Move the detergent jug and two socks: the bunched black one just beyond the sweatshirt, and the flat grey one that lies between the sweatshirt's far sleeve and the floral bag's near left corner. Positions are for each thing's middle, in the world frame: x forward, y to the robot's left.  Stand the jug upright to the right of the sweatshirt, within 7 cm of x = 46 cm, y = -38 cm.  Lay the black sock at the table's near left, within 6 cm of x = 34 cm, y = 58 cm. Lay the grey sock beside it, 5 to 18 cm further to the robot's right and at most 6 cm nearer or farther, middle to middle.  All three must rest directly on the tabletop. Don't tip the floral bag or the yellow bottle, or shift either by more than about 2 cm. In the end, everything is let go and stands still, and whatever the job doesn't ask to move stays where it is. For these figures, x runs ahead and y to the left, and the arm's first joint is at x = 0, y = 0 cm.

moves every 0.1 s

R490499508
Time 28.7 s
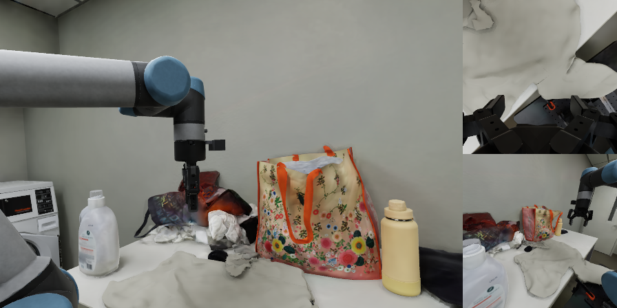C502 R479542400497600499524499403085

R480497516500501500500
R461495531
R446493543500503500500
R431492554500503500500
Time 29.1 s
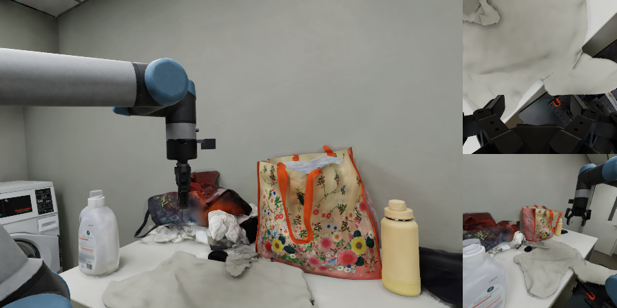C502 R471541406498600499523499403085

R421490562500504500500
R415490567500504500500
R411489569500504499500
R409489571500505499500
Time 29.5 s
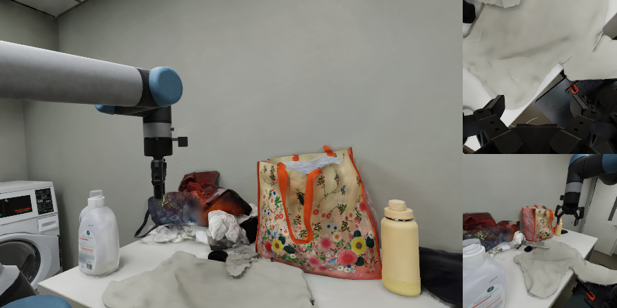C502 R452539421498600499520499402085

R408489571500505499500
R407489571500505499500
R407489571500504500500
R407489571500504500500
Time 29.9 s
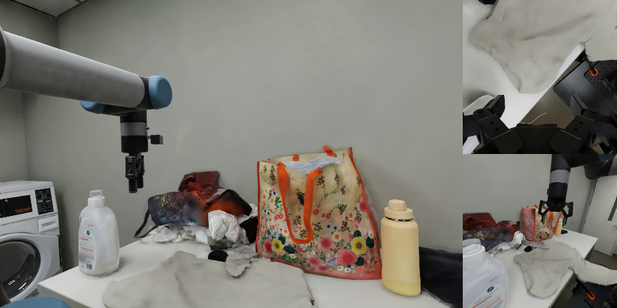C502 R430536438499600499516499401085

R407489572500504500500
R407490572500504499500
R407490572500504499500
R407490572500505499500
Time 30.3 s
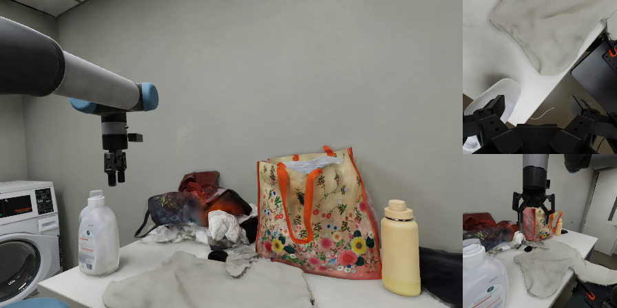C502 R408533455499600499513500401085

R408490571500505499500
R412491567500504499500
R417492563500504499500
R429494553500503500500
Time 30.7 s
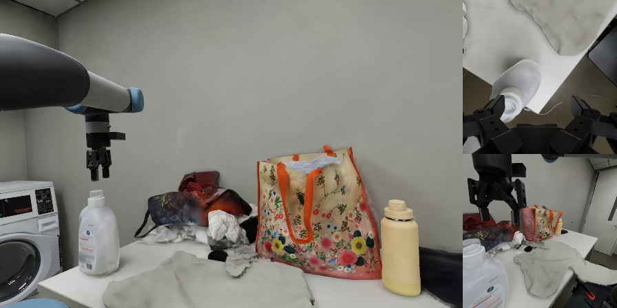C502 R387530471500600500509500400085

R441495544
R459497530
R474499518
R485501510
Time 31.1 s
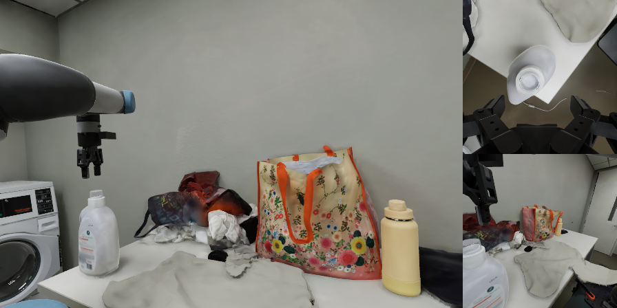C502 R375528479500600500508500400085

R492502504
R496502501
R498502500
R499502500
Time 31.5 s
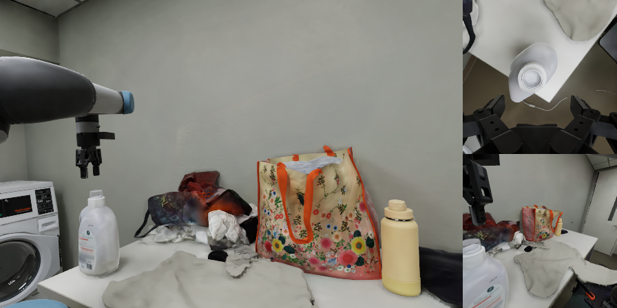C502 R374529480500600500507500400085

hold
hold
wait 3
R502508502500502500500
R503517504
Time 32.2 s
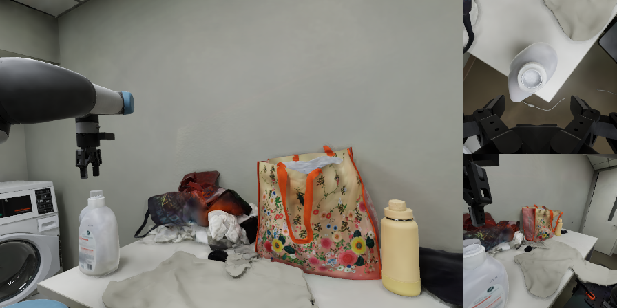C502 R374529480500600500507500400085

R506531508500504499500
R508544511500505499500
R508550511500505500500
R508554509500504500500
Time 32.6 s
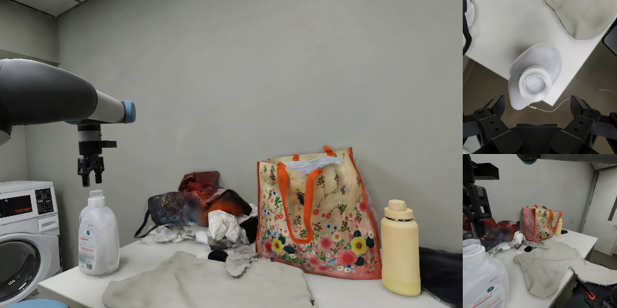C502 R375538482500600500504500400085

R506549506
R505544503
R503536502
R503530501
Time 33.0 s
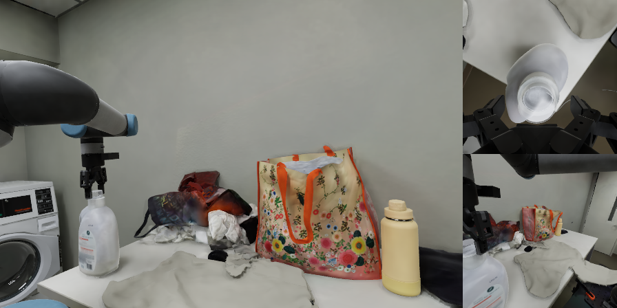C502 R375548484500600500503500400085

R502521501
R502514500
R502508500
R502504500
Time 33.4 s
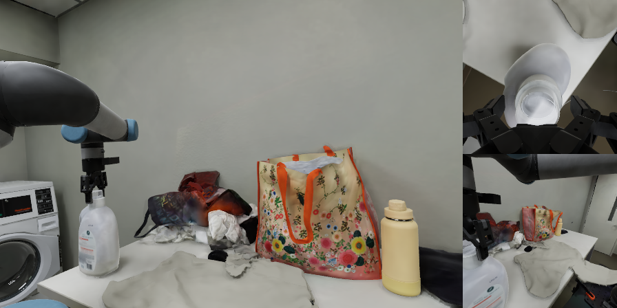C502 R375552484500600500503500400085

R502502500500500500460
R502501500500500500460
R502501500500500500460
hold
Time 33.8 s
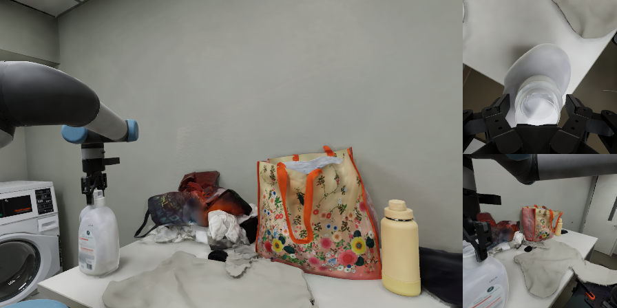C502 R376552484500600500502500400065

R501500500500500500460
R501499500500500500460
R501498499500500500460
R501498499500500500460
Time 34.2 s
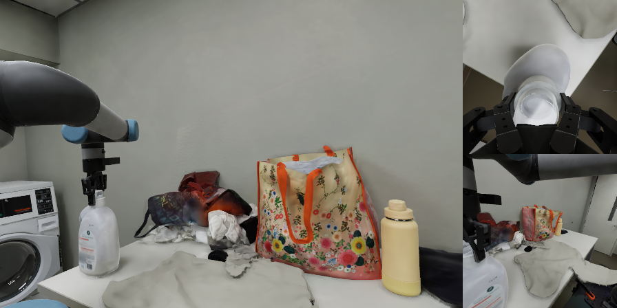C502 R376552484500600500502500400054

R501498499500500500460
hold
R500491499
R500483499
R500469499
R500455500
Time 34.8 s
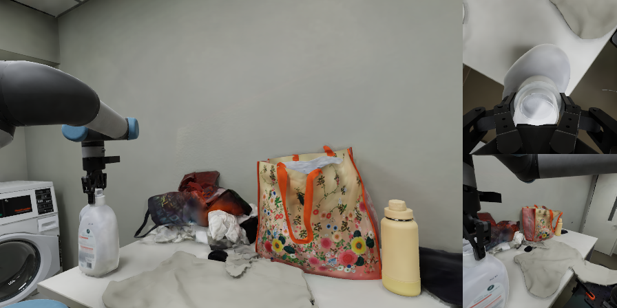C502 R376550483500600499502499400054

R506445497
R511439494
R518445489
R523452486
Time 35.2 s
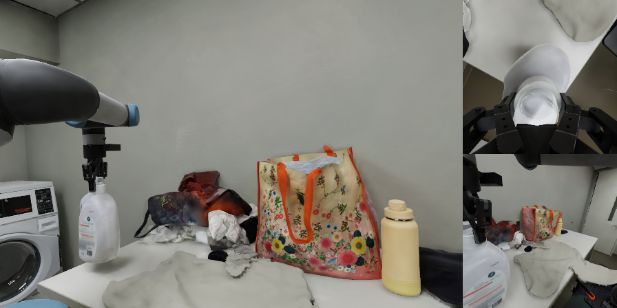C502 R378538482500600499502499400054

R519465488
R514475491
R508483494
R504488497
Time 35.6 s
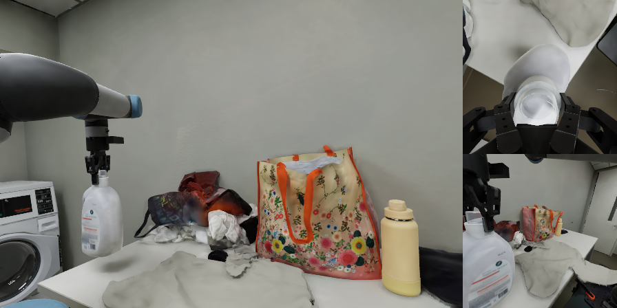C502 R382532480500600499502499400054

R501491499
R500495500
R499498501
hold
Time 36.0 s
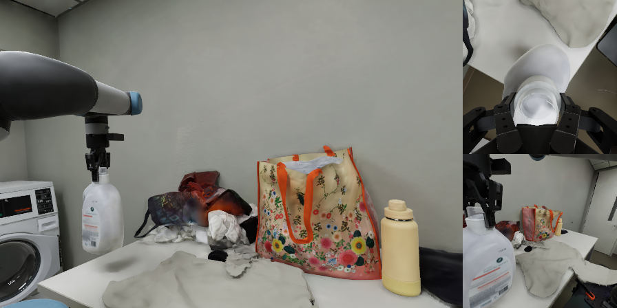C502 R383530479500600500502500400053

R499502501
R499502501
R499503501
R511503493
R522503486
R544503472
R563502461
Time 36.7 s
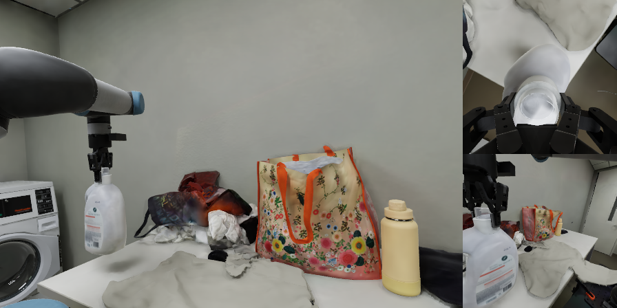C502 R388530477500600500502500400053

R580502451
R591502444
R597502439
R601502436
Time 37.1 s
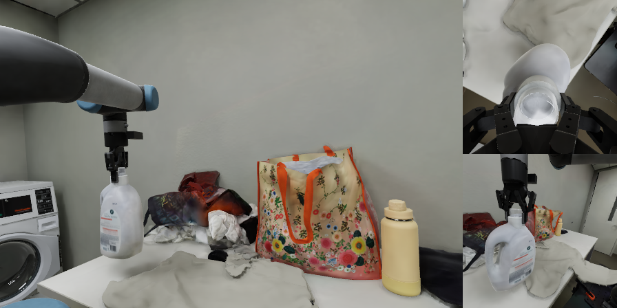C502 R409530466500600500502500400053

R602503435
R602503434
R602503434
R602503434
